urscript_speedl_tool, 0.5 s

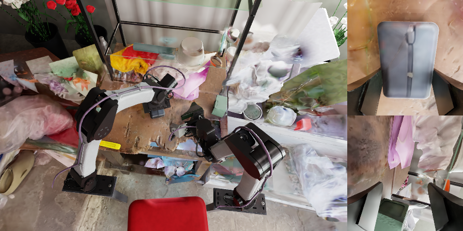R 109 787 448, -38 29 88, -11 -96 27, 72. L -70 836 487, -15 89 44, 96 3 29, 72. Camera 864, 2 88 47, 100 -2 0

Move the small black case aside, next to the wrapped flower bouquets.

speedl(in_tool([0.000, 0.000, 0.000, 0.00, 0.00, 0.00]), a=5) # right
rq_move(42) # right
speedl(in_tool([0.070, -0.110, -0.006, -0.09, 0.00, 0.16]), a=5) # left
rq_move(83) # left
